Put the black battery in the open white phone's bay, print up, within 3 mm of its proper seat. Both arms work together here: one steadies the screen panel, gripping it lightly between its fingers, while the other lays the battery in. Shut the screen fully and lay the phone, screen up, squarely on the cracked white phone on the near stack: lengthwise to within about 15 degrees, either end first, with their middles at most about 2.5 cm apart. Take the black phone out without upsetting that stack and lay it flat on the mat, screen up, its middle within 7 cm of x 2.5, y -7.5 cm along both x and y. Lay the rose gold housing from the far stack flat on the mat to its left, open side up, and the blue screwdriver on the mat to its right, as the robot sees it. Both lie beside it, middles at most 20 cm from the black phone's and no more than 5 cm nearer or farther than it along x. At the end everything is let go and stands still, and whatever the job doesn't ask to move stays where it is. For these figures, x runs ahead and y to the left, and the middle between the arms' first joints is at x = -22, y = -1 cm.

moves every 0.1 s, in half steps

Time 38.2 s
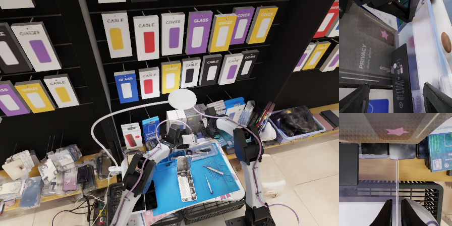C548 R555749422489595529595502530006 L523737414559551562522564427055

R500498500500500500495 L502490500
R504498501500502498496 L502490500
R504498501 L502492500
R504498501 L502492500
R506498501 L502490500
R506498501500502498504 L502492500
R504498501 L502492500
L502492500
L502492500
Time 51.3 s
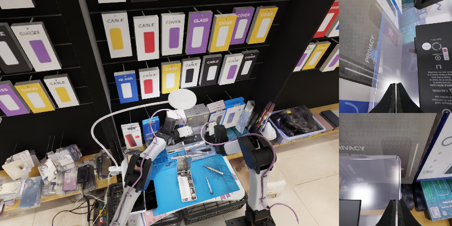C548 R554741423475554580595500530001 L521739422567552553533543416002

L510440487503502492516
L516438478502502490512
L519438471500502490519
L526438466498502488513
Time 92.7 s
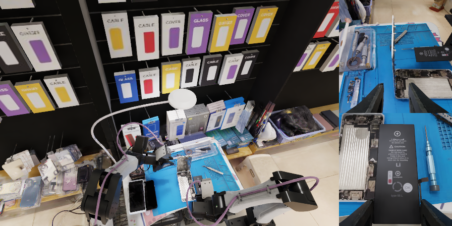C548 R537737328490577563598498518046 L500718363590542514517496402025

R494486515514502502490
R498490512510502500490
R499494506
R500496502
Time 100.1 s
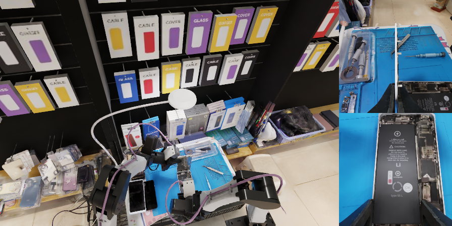C548 R518748333488576564598500518046 L510722365590542514518496402002

hold
hold
hold
hold
R504498501
R504496501
R504498501
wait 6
R504496499
R504496499
R504496499
R504498499
R504498499
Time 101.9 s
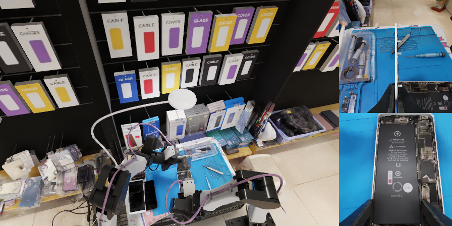C548 R518748334488576564598500518046 L510722365590542514518496402002

hold
hold
hold
hold
R498498500
R496498501
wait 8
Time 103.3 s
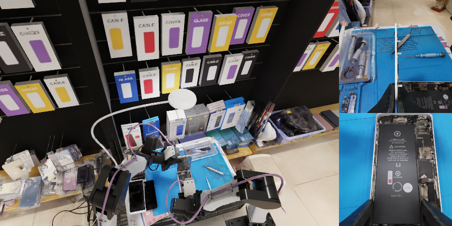C548 R518747334489576564598500518046 L510722365590542514518496402002

hold
hold
hold
hold
hold
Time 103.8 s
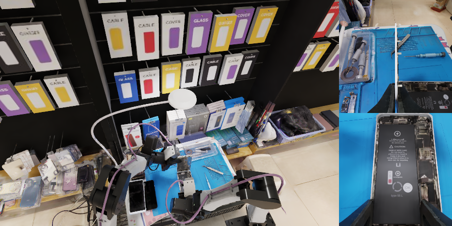C548 R518747334489576564598500518046 L510722365590542514518496402002

R498500500502502500514
R498500500502502500509
R500502500500502500505
R506504503
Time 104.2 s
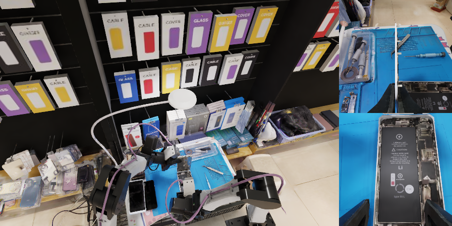C548 R517747334488576564599501517054 L510722365590542514518496402002

R506506501
R504506499
R504504499
hold
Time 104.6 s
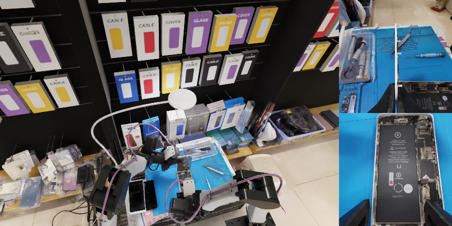C548 R518747334489576564599500517054 L510722365590542514518496402002

hold
R502486498
R503474494
R506456491494500499500
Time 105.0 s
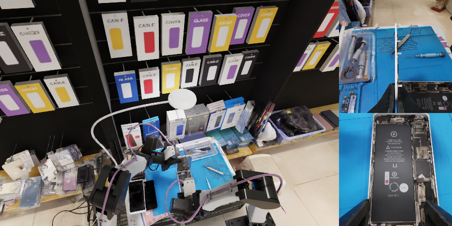C548 R519747334491576564599498516054 L510722365590542514518496402002

R506436485486500502500
R511424480476498500500
R521428473466498497500
R524458475471498493500
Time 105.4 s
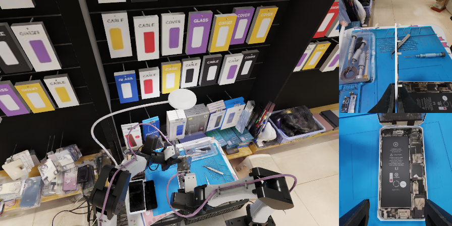C548 R519735332489581558599502515054 L510722365590542514518496402002

R524484479479496493500
R517502482485494492500
R508502485488494496500
R504500488492496499500
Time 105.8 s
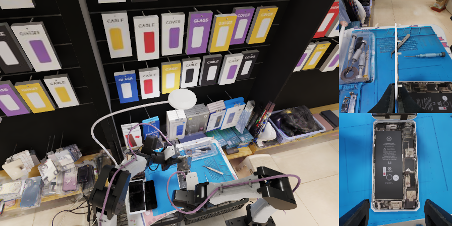C548 R521735331492584554599499516054 L510722365590542514518496402002

R502498490492496501500
R499496494494496501500
R499496496
hold
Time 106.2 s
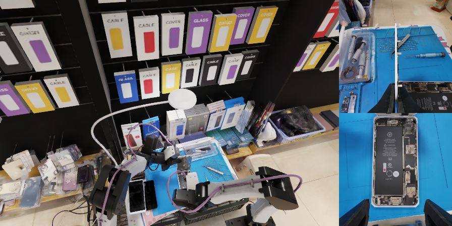C548 R522734330492585551599499517054 L510722365590542514518496402002

hold
hold
hold
R525488508 L498500500500500500505
R552476514
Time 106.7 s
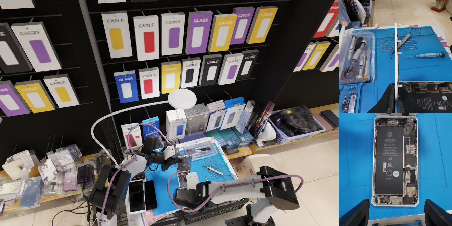C548 R523733330491586551598500517054 L510722365590542514518496402002

R578468518
R565478512
R564484516499498494500 L508488489502496502514
R567490523495496491500 L515478480503490505508
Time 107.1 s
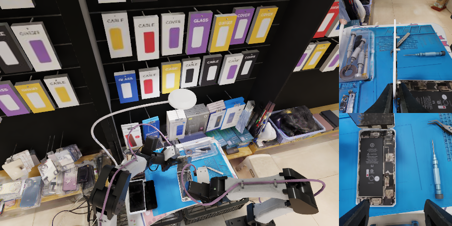C548 R533727334489585551599503516054 L509724364589544514518494402009

R580484531493496491500 L522460475507486507500
R560486520495494493500 L526430492516488501500
R553490523493490491500 L526414500521486497513
R556494531489488490500 L524422500518482499513
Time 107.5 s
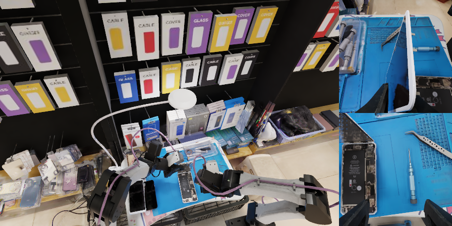C548 R543722340490586550599503515054 L512725357584551517523494403019

R566492543487490490500 L526430492514478500507
R548494528489488492500 L524432500514482498500
R539494524489484492500 L524434500514480498514
R540490531487482494500 L522440500512476498514
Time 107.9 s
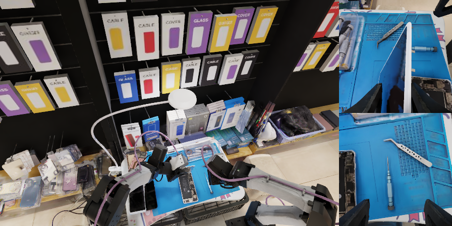C548 R554721346493589545599500515054 L514724352579557522530496405032

R549480546486486496500 L526446492510474500508
R531476537492484501500 L524440500511478496500
R522474538492480501500 L523442506511476498516
R528478539490480500500 L520448503506474499516
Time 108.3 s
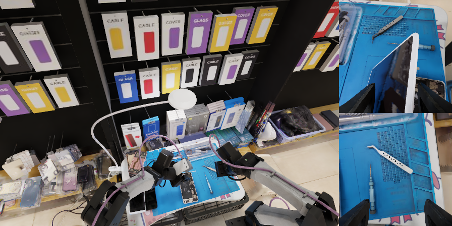C548 R563718353494591541599499516054 L517725348573563527538496408047

R542472553490484500500 L521454493504470501509
R528480541492484501500 L519452497505476497500
R524482538492482501500 L518454501504474499516
R528482543490482500500 L518458503502470498516
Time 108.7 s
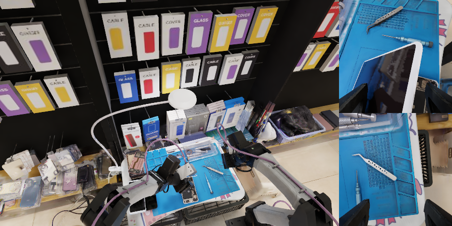C548 R571714360494593536598499518054 L518728343565569531546496411063

R542476555488484502500 L520460499502468500509
R529482545491486503500 L522452503505474497500
R506492523495484503500 L520458503500466500512
R489500504497486504500 L521466505495460503512
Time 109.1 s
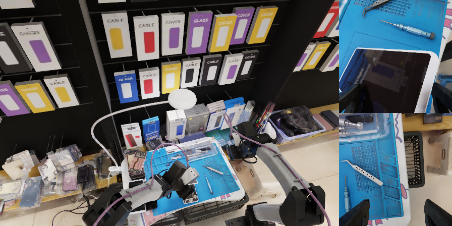C548 R578711366494594533598499520054 L519731338554577534556497417076

R485500504497490504500 L523470508493452505511
R489500506499494504500 L524476512489448506505
R489500508 L515490519487444508505
R490498511 L511496520484444510500
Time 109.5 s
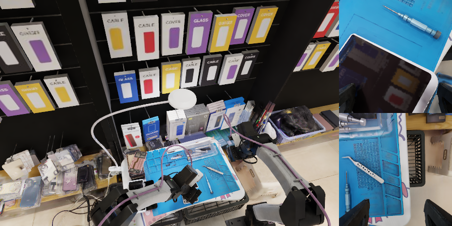C548 R577711366493595531597500523054 L521733334539585536571497430085

R492498511 L509494518483444507500
R493498509 L512490516483444505500
R495498505 L512486516481444503500
R497498506 L512488514481444503500
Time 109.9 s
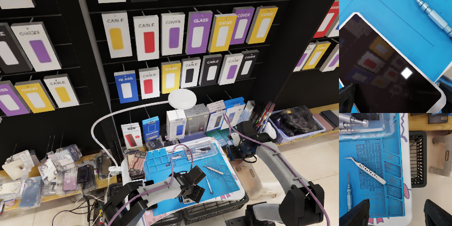C548 R576711366491595531597501523054 L522736334523592532585497448085

R497498504 L512490514479446503500
L510492512479446503500
L510494512478446500500
L511494510476446498500
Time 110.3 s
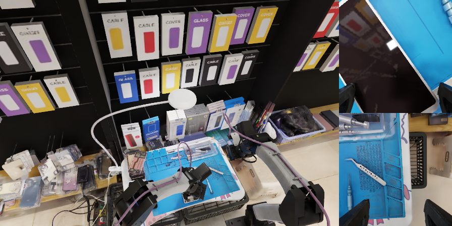C548 R576711367491594532597501523054 L523739333510597524595497469085

L513492510477448494500
L515492508475450490500
L515492510474448488500
L516492513472448485500
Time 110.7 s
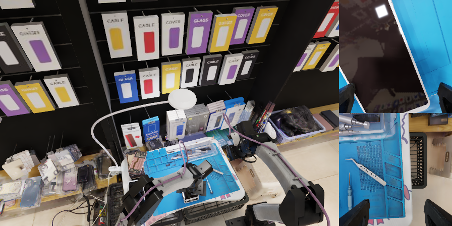C548 R576711367491594532597501524054 L524742333505599512600496491085

L522490512476456484500
L527488510482462483500
L531488509490472484500
L535490510495478483500
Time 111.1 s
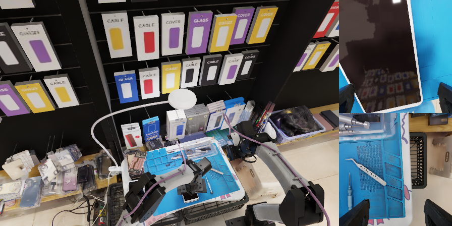C548 R576711367491594532597501524054 L524744332506600503600494507085

L532490513499484484500
L532492515501486484500
L532496515502488486500
L530500513500490486500
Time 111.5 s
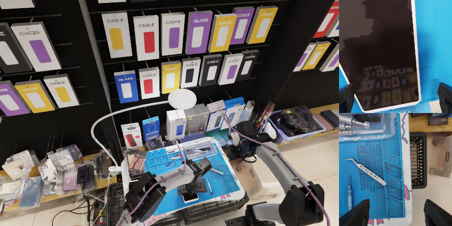C548 R576711367491594532597501524054 L525744332506600502599493510085

L531504511500490486500
L531508511500492486500
L531512511500492486500
L531516511500492486500
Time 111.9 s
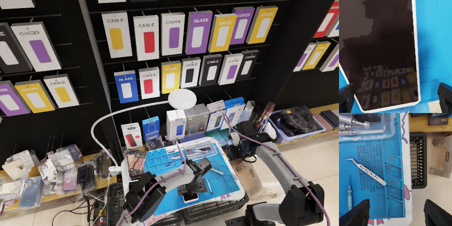C548 R576711367491594532597501524054 L525744332507600503599493511085

L531518511500492486500
L531518511500494486500
L531518509500494486500
L529520509500494486500
L529520509500494486500
L529518509500494486500
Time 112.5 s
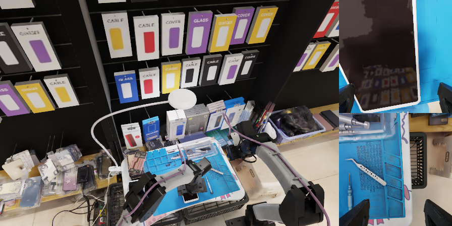C548 R576711367491594532597501524054 L525744332507600503599493512085

L529518509500494486500
L529518509500494486500
L529518509500494486500
L529518509500494488500
L529518509500494488500
L529518509500494486500
L529518511500494486500
L529518511500494488500
L529518509500494488500
L529518509500494488500
L529518511500494486500
L529486511500494488500
L529452511500494488500
L515438519505492497500
L497424530511492506500
L485438532517490511500
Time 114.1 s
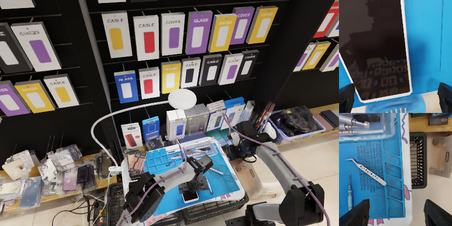C548 R576711367491594532597501524054 L526739333506600503599493512085

L477458531516490513500
L477470529516490513500
L485468530517492509500
L491468533517492507500
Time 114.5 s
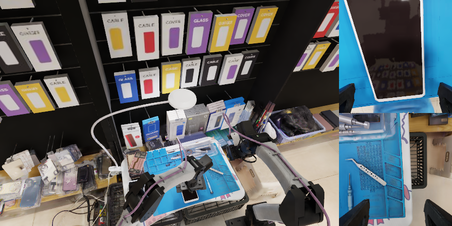C548 R576711367491594532597501524054 L521738334497600506599502513085

L492468535517492505500
L494470538517492505500
L499472532516492503500
L503474531514492500500
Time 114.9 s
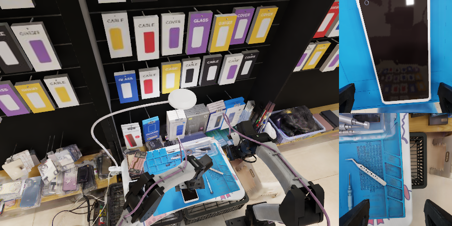C548 R576711367491594532597501524054 L519738335493599509599506513085

L506476527512492498500
L508476526511492496500
L510476524511492496500
L510476524511492494500
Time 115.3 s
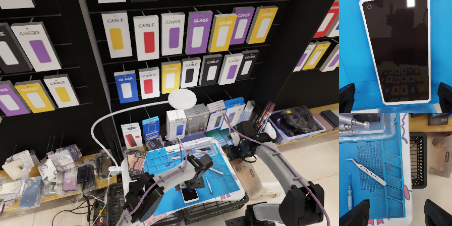C548 R576711367491594532597501524054 L520737336492599511599506514085

L509480522509494495500
L504488515507496497500
L504490511
L503494505
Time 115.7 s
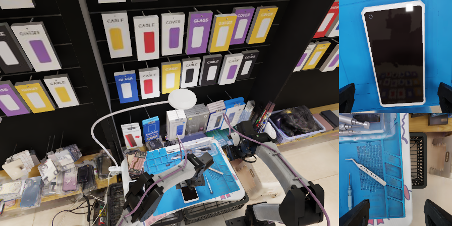C548 R576711367491594532597501524054 L520735338493599513599505516085

L504496503
L504496503
L504496503
L504496501
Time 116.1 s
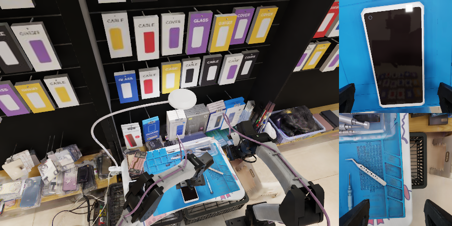C548 R576711367491594532597501524054 L520735338493599514598505517085

L502496500
L502496500
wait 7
L500516502488492496500
L499534506479486495500
L499538504477486494500
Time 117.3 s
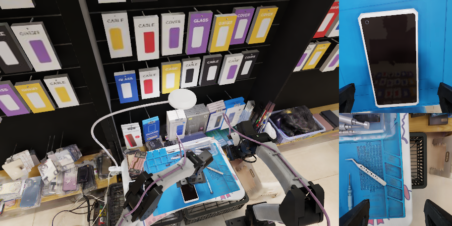C548 R576711367491594532597501524054 L521734341497599513598501519085

L495556495474486500500
L493562483475490502500
L497552481477492502500
L497546483484494501500
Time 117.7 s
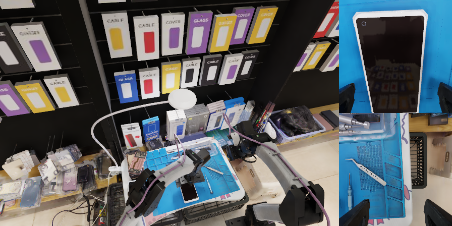C548 R576711367491594532597501524054 L521739341497600505597502523085

L496544485488494502500
L496542487489496502500
L494548485489496502500
L492554485489498504500
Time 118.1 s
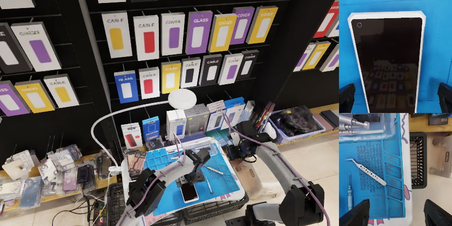C548 R576711367491594532597501524054 L522740342498600505597500524085

L491558482489496504500
L491552482489498504500
L491546482489498504500
L492540485489498504500
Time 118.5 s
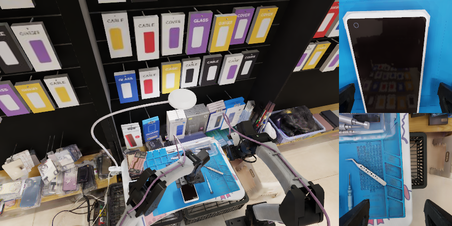C548 R576711367491594532597501524054 L522743342498600505597500524085

L490538484489498504500
L489538482489498506494
L491538482489498506494
L490534484489498506488
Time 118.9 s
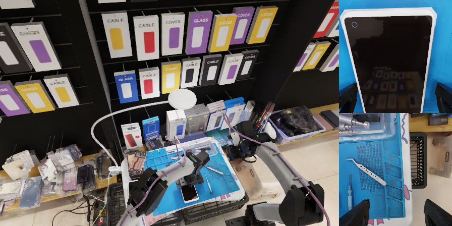C548 R576711367491594532597501524054 L521745341497600503597502525079

L492522489491498503488
L495514491494498501488
L497514491496498501488
L495514491495500503488
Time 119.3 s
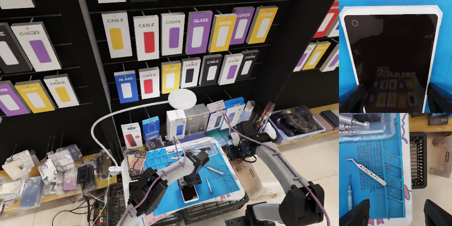C548 R576711367491594532597501524054 L521745341497600502597502525061

L495514491495500503488
L495514493497500504488
L495514493497500504488
L495514493497500504488
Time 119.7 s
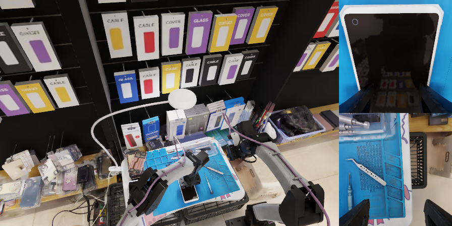C548 R576711367491594532597501524054 L521745341497600502597502526044

L495514493497500504488
L495514493497500504488
L495514493497502504488
L495514493497502504488
